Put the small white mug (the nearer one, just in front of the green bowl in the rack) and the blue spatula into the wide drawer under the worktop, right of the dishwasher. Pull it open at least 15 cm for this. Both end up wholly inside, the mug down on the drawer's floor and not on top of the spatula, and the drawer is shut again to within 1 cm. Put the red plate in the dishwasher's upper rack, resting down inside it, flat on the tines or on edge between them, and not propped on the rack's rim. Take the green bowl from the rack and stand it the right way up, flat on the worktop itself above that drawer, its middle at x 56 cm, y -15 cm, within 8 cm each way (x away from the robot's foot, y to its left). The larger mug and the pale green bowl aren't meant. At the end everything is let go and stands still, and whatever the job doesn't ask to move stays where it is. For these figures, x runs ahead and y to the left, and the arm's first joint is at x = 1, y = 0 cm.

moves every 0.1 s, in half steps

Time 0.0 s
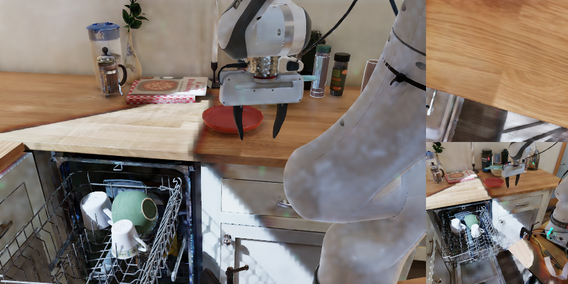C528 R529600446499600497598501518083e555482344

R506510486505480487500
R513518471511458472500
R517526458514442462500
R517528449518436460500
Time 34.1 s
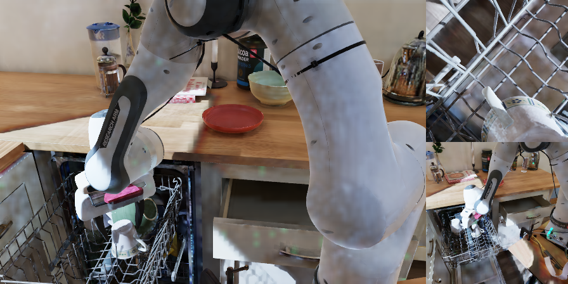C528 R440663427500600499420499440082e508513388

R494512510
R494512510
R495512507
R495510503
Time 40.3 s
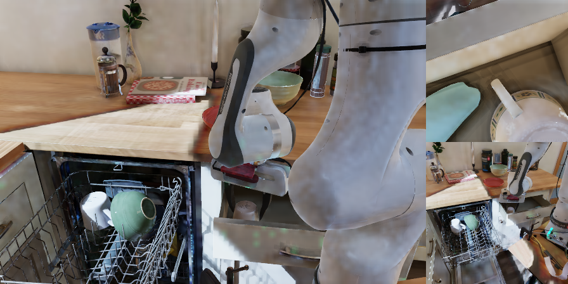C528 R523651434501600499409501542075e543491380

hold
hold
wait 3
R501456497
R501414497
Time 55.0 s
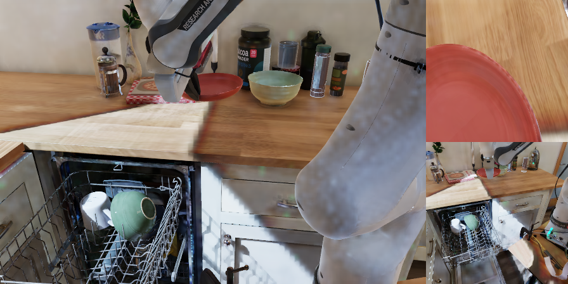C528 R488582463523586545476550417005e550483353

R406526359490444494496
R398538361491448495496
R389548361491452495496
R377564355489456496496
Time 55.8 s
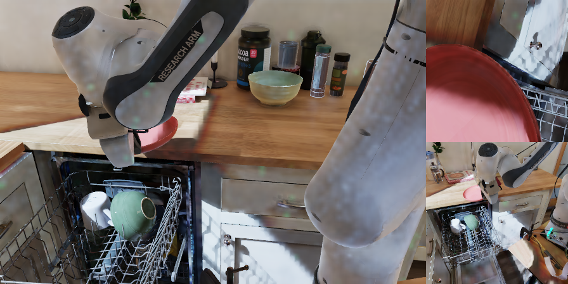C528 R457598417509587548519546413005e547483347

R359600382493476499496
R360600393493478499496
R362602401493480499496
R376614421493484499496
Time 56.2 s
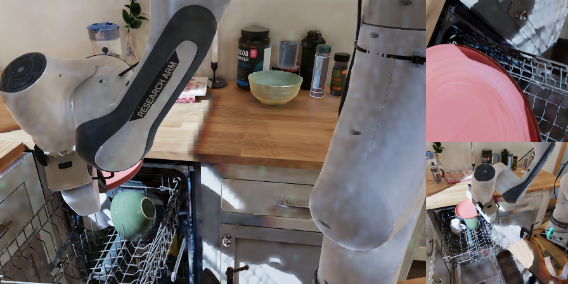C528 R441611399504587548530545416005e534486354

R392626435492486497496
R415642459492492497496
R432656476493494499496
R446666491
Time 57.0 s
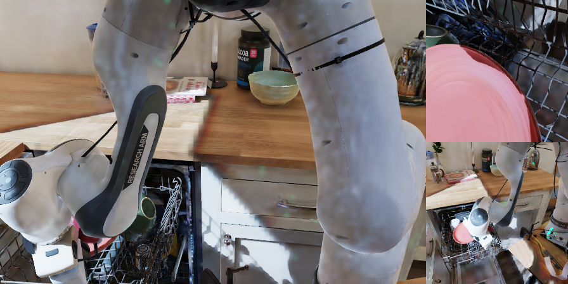C528 R431650392503588547536543417005e506504371

R470586499
R472564498
R477550498
R479536499
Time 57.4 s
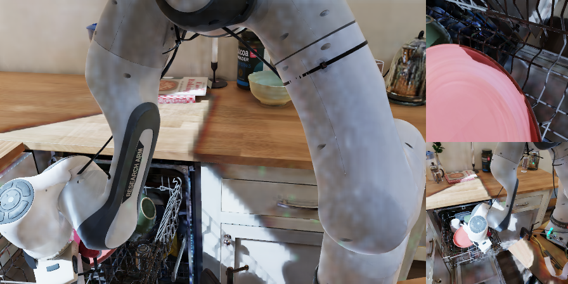C528 R429657392503588547536542417005e501510373

R481528498
R484524499
R484522499
R488520499
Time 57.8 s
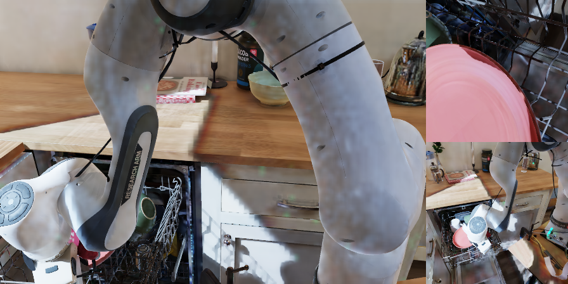C528 R428659392502589546536542417005e500511373

R492516497
R495510498
R497504499
hold
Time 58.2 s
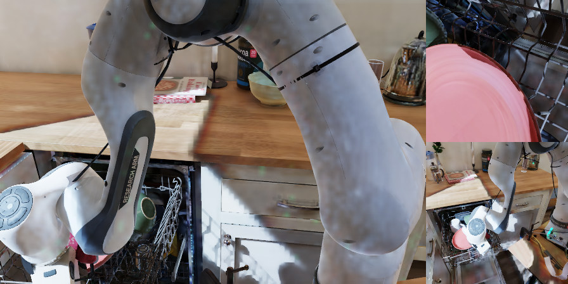C528 R427661392502589545535542416005e499513374

R503496501
R503496501
R503496501
R503496501
R503496501
R503496501
R503496501
R503496501
R503496501
R503496501
R503496501
R503496501
R503496501
R503496501
R503496501
R504498500
R504498498
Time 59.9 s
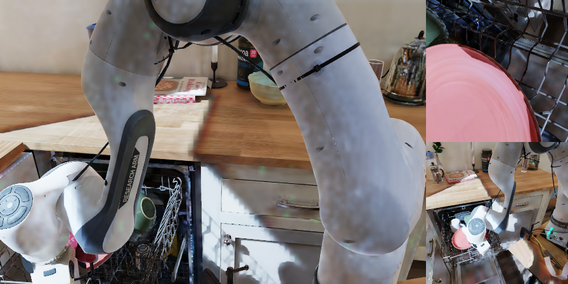C528 R427660392502589546535542416005e499513374

R504500498500500500526
R502500499500500500526
R502500499500500500517
hold
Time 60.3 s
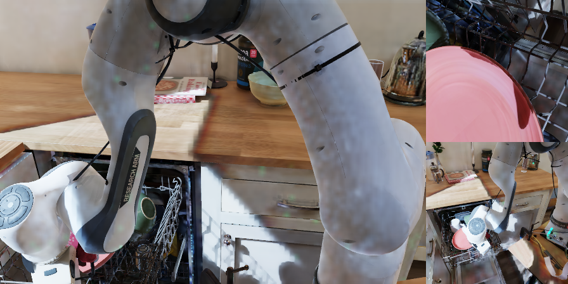C528 R427660392502589546535542417030e499512374

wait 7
R498476487
R498452474
R497430475503508501500
R501414479504516503500
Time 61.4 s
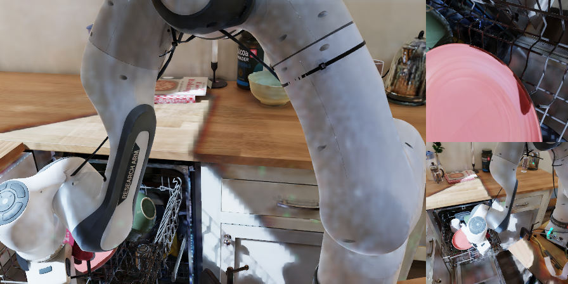C528 R425655390501589546534543417030e501510372

R503412519512536510500
R503418552517554516500
R503428579520568522500
R500436589521574525500
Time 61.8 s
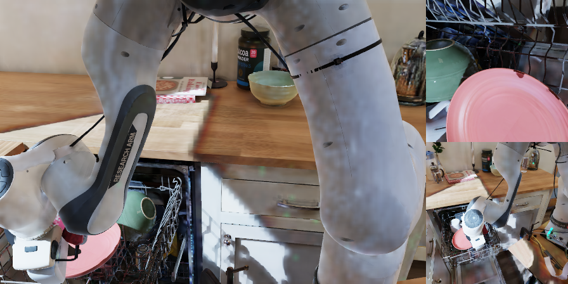C528 R425642398504584554509554416030e506504369

R491446594522576527500
R485452592522576527500
R482462589520576528506
R478474587520576528506
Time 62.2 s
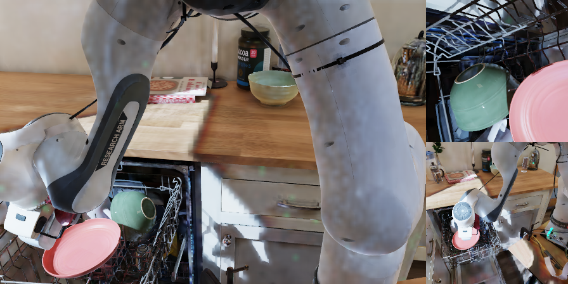C528 R425633415512577562469562428034e506504370

R476492588520578528514
R474508591520580528512
R472526592520582528517
R470536593520582528512
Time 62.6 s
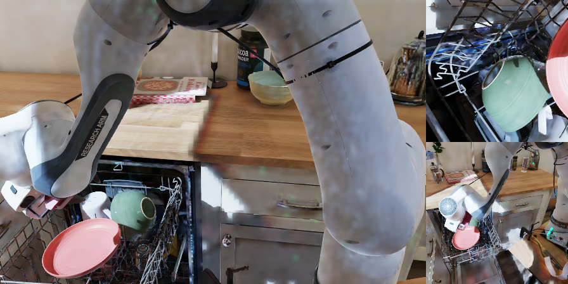C528 R424629431524572565435562456055e502509372

R469540591520580528516
R467542590520580528511
R468540589520578528516
R466540588520578528512
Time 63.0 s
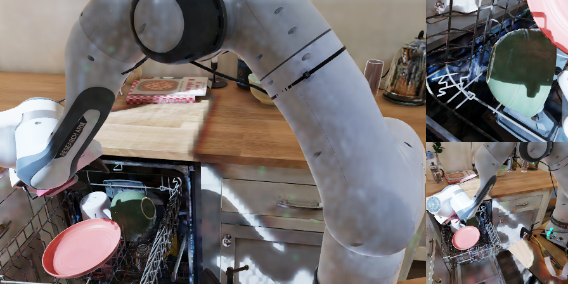C528 R422631447538569562415552493077e495520377

R469536555513556518505
R474534524504534509500
R479532495499518503500
R486526480496510500500
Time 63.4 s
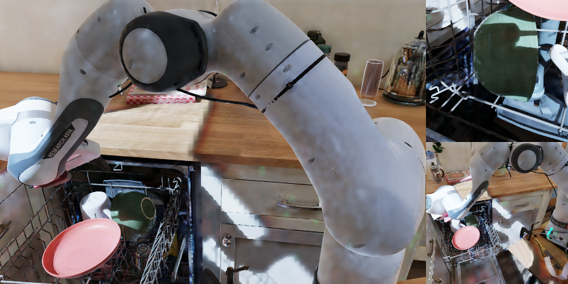C528 R420633455543568559412546510079e490529379

R491520478495508498500
R494518479495508498500
R496516487496506497500
R496514496
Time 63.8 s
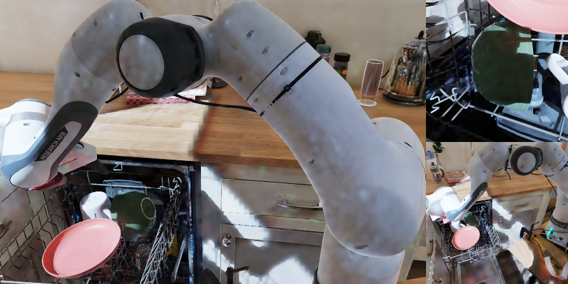C528 R419634452545569557412546513079e489531379

R498510501
R499506503
hold
R503496501
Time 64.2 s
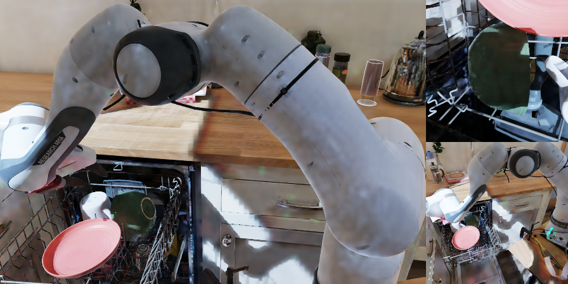C528 R419636452545569556413547513079e488533379

R502494499
R502496499
R504496498
R504496498
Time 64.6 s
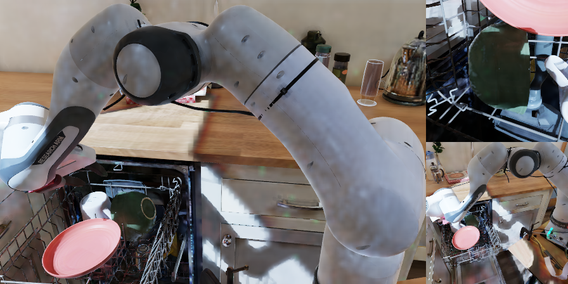C528 R418636452545569556413547513079e488533379

R504496498
R504496498
R504496498
R504496498
R504498498
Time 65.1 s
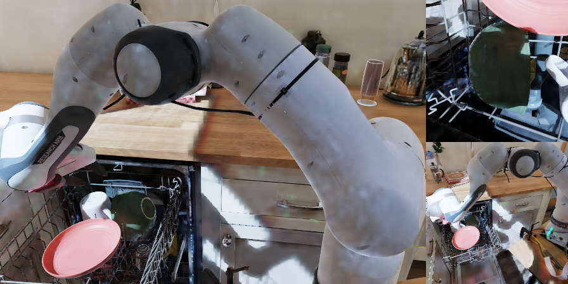C528 R418635452545569556413547513079e488533379

R504498498
R504500498
R504502498
R504502498
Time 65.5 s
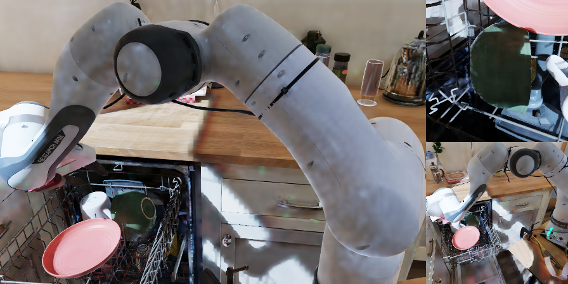C528 R419635452546569556413547513079e488533379

hold
hold
hold
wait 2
R514528497488508499500
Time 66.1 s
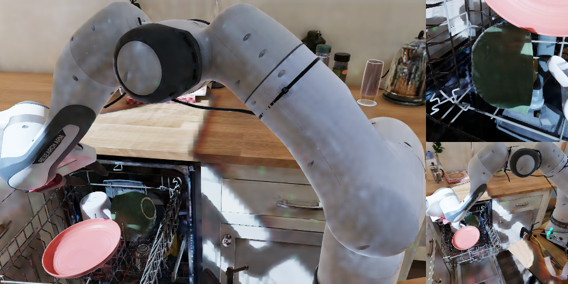C528 R419635452546569556413548513079e488533379

R532554493476518496500
R546582489465526493500
R548602489460528491500
R539604498465526493500
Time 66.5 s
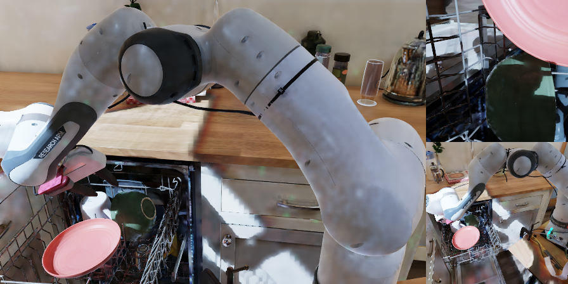C528 R428644449554575538416553515079e489536383

R532600506472520494500
R527586518485514496500
R525570523492508497500
R525530505503506496500
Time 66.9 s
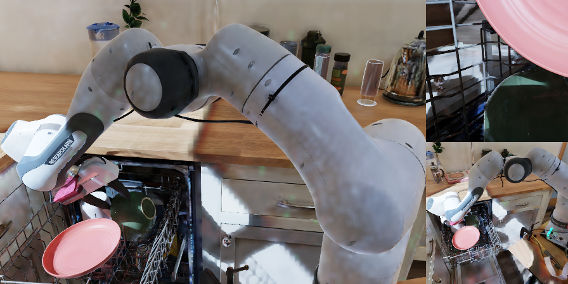C528 R435655451559576527419556516079e489543388

R525496488511504495500
R527476478516506492492
R534464474523506488492
R543462474529508486489
